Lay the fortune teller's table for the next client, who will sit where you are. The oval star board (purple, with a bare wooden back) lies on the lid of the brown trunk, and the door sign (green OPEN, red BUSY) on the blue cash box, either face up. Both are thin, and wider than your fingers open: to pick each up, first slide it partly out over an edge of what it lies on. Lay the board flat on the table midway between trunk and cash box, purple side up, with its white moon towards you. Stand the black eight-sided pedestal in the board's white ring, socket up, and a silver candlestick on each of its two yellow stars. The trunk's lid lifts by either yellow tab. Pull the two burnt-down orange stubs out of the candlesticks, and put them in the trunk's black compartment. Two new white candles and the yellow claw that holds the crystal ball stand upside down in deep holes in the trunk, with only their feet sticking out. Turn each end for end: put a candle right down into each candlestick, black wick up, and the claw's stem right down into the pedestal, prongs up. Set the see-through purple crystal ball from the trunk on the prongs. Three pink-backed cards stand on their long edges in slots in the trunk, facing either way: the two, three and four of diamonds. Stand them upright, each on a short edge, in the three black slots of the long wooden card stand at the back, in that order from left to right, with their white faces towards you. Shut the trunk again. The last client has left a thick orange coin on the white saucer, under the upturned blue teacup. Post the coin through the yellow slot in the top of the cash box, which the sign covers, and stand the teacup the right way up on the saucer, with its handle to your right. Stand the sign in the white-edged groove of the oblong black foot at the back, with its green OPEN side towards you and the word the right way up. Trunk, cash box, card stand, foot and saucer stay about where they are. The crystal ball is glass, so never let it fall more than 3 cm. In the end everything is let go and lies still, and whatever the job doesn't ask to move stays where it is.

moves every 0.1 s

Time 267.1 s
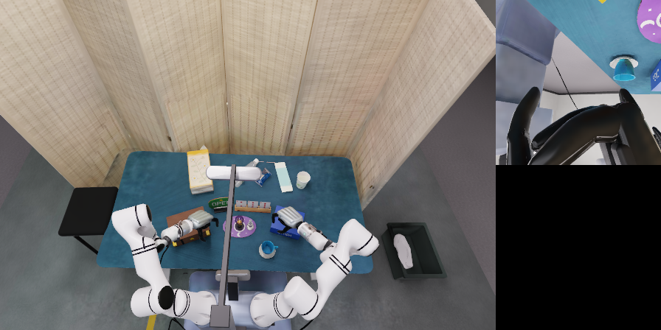C556 R534801366434571473455492589039e587705318 L454807362560566454554509583084e409702335

L464489503508492499500e469500487
L478492501505495499500e478500490
L482493502504495499500
L482492502506495499500
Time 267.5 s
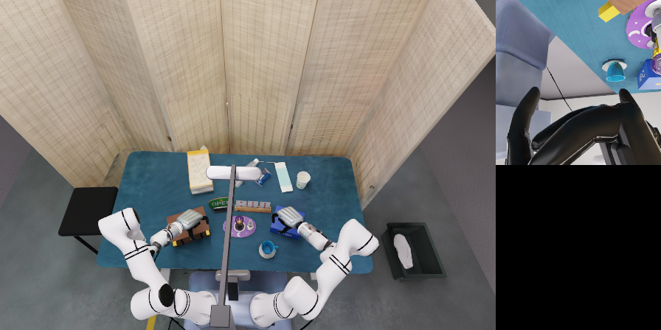C556 R534801366434571473455492589039e587705318 L444804362563569465548501588084e400702331

L480494502505494499500
L484495501504496499500
L488495501504497499500
L490496501503497499500
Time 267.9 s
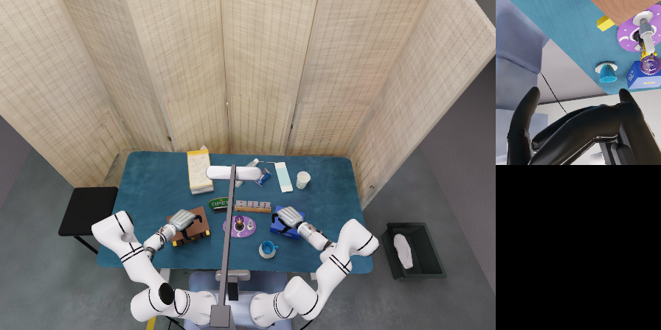C556 R534801366434571473455492589039e587705318 L438802363566570472543495590084e395704329

L492497500502498499500
L493497501502498500500
L492497501502498500500
L492497501502498499500
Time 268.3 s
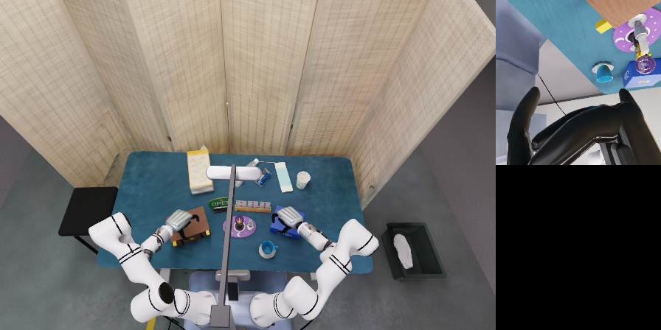C556 R534801366434571473455492589039e587705318 L436801363567570476540493591084e393704328

L492498501502498500500
L495499501
hold
hold
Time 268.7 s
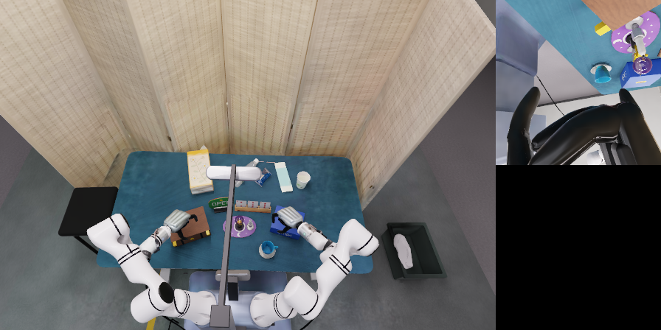C556 R534801366434571473455492589039e587705318 L434800363568570478539492592084e392705327

hold
hold
hold
hold
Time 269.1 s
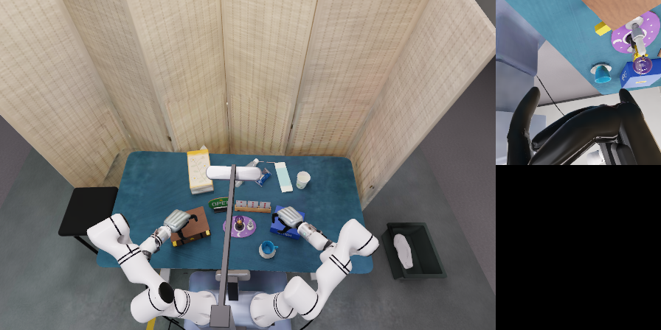C556 R534801366434571473455492589039e587705318 L434800363567570478539492592084e392705327

hold
hold
hold
hold
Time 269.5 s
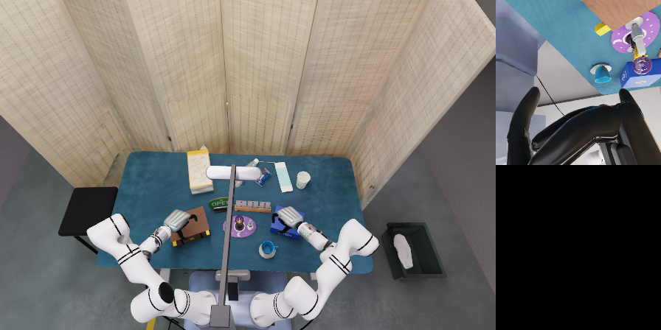C556 R534801366434571473455492589039e587705318 L434800363567570478539491592084e392705327

hold
hold
hold
hold
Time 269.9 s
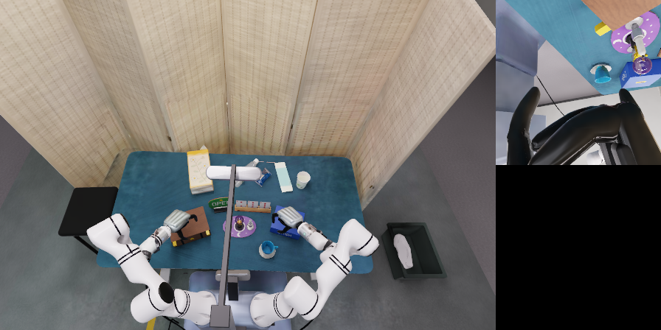C556 R534801366434571473455492589039e587705318 L434800363567570478539491592084e392705327

done
